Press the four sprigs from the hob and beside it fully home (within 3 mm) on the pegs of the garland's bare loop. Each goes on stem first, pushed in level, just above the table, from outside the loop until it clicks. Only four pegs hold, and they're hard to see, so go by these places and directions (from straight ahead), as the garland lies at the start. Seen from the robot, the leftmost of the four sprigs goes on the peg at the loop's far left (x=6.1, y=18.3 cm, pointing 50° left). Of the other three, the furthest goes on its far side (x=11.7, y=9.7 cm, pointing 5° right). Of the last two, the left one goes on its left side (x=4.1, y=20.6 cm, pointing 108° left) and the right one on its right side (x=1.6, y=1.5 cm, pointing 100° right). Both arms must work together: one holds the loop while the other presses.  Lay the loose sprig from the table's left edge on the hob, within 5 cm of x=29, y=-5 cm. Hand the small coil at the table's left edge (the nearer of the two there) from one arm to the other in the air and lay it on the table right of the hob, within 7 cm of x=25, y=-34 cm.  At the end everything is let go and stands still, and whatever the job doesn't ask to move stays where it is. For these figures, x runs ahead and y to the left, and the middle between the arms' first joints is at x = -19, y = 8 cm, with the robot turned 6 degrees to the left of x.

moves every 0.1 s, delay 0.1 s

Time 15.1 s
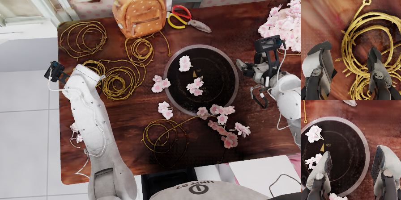C580 R585688321473563573596511527063e633664205 L435726309473592528550489586050e476668218

L500510496
L500510496
L500511496
L500511496500500499500e495503495
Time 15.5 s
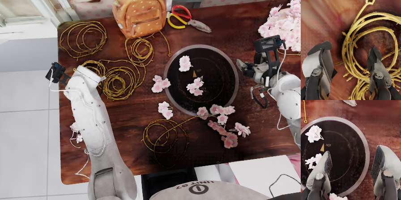C580 R585688321473563573596511527063e633664205 L434729309472592528550489586050e476669218

L501510496e494503495
L498508495
L500506497
L500504497
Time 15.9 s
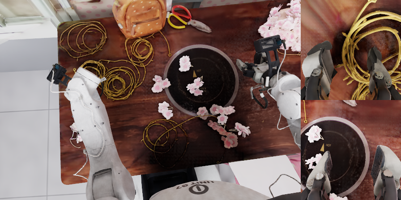C580 R585688321473563573596511527063e633664205 L435732309474592528549488586050e474669217

L500503497499500501460
L499502497499500501460
L500502498500501500463
L500502498500501500480
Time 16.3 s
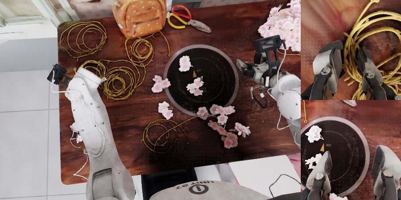C580 R585688321473563573596511527063e633664205 L435732309473592528549488586021e474669217

L500502498499500500480
L500502498499500500480
L500502498
hold
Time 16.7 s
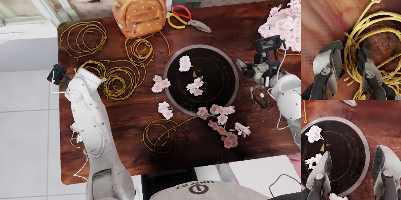C580 R585688321473563573596511527063e633664205 L434732308473592528550489586021e474669217

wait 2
L500494499
L501486500
L500476502
L499468504
L502469505502501501490
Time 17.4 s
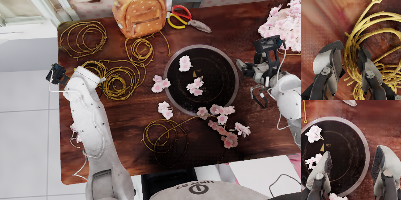C580 R585688321473563573596511527063e633664205 L435727307474593526550490586021e474669216

L506471507502503502490
L514476509502512502490
L521480510503521503490
L526485509502524503490
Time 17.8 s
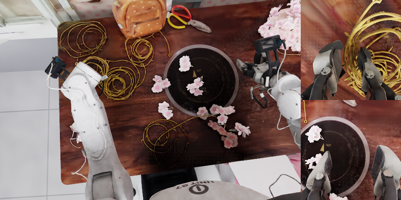C580 R585688321473563573596511527063e633664205 L440718309476592530560490579021e474670216

L529488509502524503490
L529487510502524503490
L529488510502524503490
R485500498497503502500 L529488510502524504490
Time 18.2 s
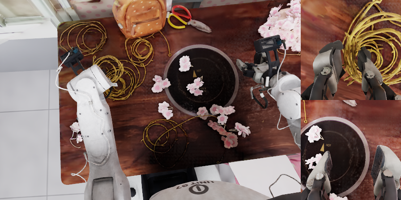C580 R585688321473563573596511527063e633665206 L451714312485591538585492553021e472671213

R469501496493506505500 L530488510502524504490
R448498494490508509500 L531488510502524503490
R439497494489511510500 L531487511502523502490
R431496493489510511500 L537482515503521502490
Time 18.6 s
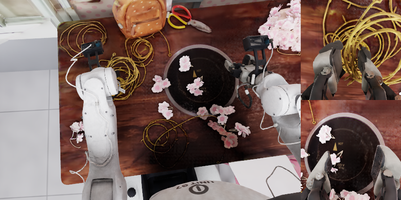C580 R572690318477570568597521512063e625669213 L464712314496591542598495520021e471671213

R431496493488510511500 L544480517504519502490
R433497493488511511500 L549480517504519501490
R433497494488510511500 L549480517503519501490e500492518
R449498495491507508500 L548480518504518501490e498490520
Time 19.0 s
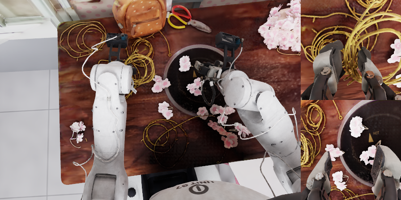C580 R546689315477577559593536489063e609674226 L482707319506590544600497492021e471669217

R464497497494505505500e448509498 L547480518504519502490
R482499498496503503500e467505494 L548480517504519502490
R493499499e485503495 L549479518504519501490
Re493502496 L538482514503514500490
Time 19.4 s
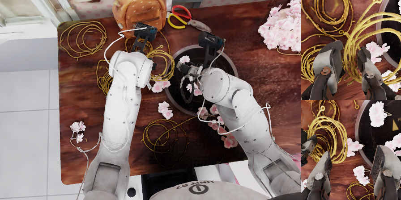C580 R534689314475580554589541481063e593677228 L501702324516589543594500465021e472665224

Re493502496 L525485511503509500490e495489517
Re493502496 L513489508502504500490e492493511
Re493502496 L501492506
Re493502496 L500493504
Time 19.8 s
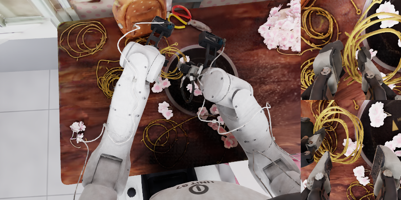C580 R534689314475580554589541480063e593677228 L509699327521588542589500455021e472662229

Re493502496 L501494504
Re493502496 L501494504
Re493502495 L501493504
Re493502495 L501494503
Re493502495 L501496502
Re493502495 L501498501
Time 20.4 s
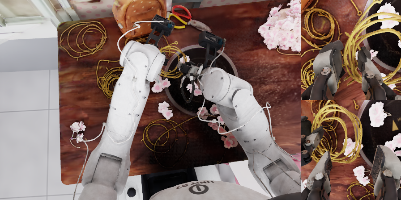C580 R534689314475580554589541480063e593677228 L509698327521588543589500455021e472662230

Re493502495
Re493502495
Re493502495
Re493502495
Re493502495
R499506504
R497512508501500501500
R496515509e476505484
R497515506e472505483
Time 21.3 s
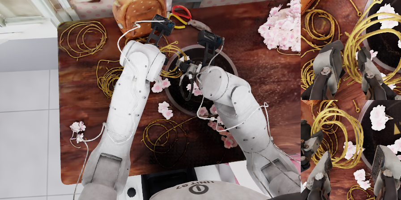C580 R533691316475579555589541481063e591677227 L510698328521588543589501455021e472662230

R496513504
R498510504
R498509503e483501490
R499506502500500501500e480501488
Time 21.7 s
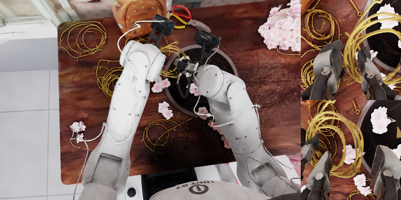C580 R532696319475579555589542481063e583678223 L510698328521588543589501455021e472662230

R498506501
R499507503
R498508503
R499505502e486499493
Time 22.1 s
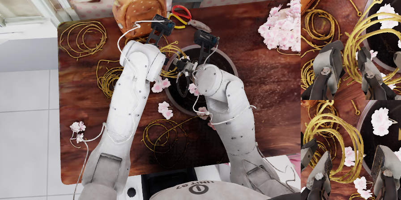C580 R531698320474579555588543480063e578678221 L510698328521588543589501455021e472662230

Re487499493
R499501498
R500502499500501500460
R500501499500500500460
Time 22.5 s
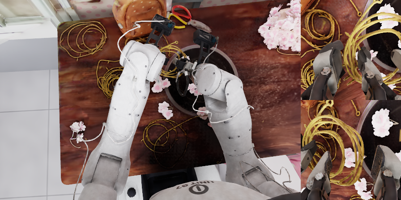C580 R531698320474579555588543480057e575678219 L510698328521588543589501455021e472662230

R500501499500500500460
R500500500500500500467
R500500500500500500467
R500500500500500500467
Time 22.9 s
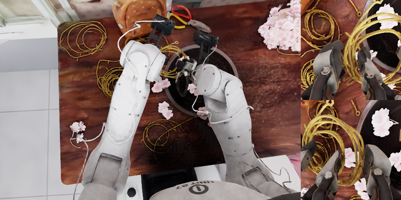C580 R531699320474579555588543480034e575678219 L510698328521588543589500455021e472662230

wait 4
L499500500500500500532
L499500500500500500532
L500500500500500500526
L500500500500500500507
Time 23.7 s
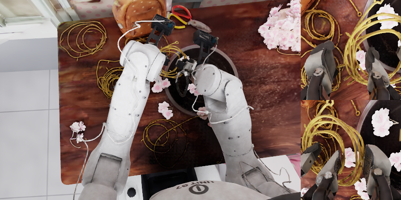C580 R531699320474579555588543480034e575678219 L510698328521588543589501455047e472662230

hold
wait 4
L498491496
L496482491
R515502499501498499490 L495478485
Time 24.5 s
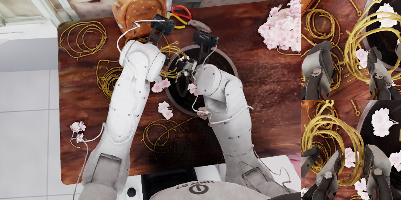C580 R531699320474579555588543480034e576678219 L509695327521588543589501455050e470661230

R530504499501495498490 L495480478499501500500e440489510
R525504499500497498490 L497491485e440485513
R524504500500497499490 L491506488500503507510
R529504498500495499490 L505515478498503503510
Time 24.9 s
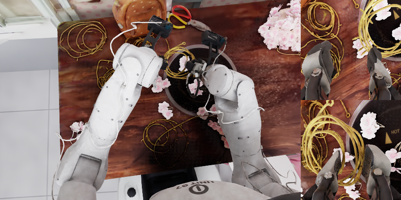C580 R539700320472579554590542486034e581679218 L507689321521588542589500454052e456659232

R541506499500496497490 L508520471496504502506
R529504499500497498490 L505519476496503502500e484500495
R529504499500496498490e530499500 L505519477497502502509e482498496
R532504498500494499490e537498500 L504519476497503503509
